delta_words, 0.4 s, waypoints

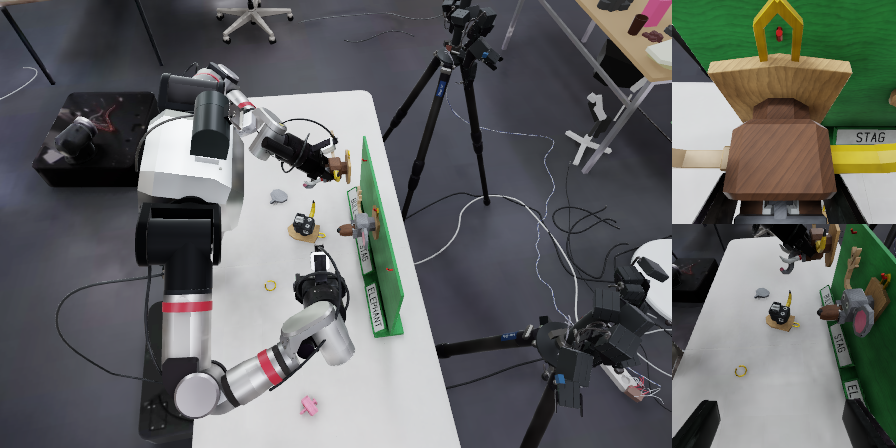R -49 947 493, -13 58 81, 99 7 11, 87. L -30 1040 943, 73 68 10, 14 -1 -99, 57. Camera 1285, 0 82 57, 100 0 0

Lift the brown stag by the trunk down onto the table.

L left 35 down 62 near 80 tipnear 20 ccw 2 tipleft 10 close 40
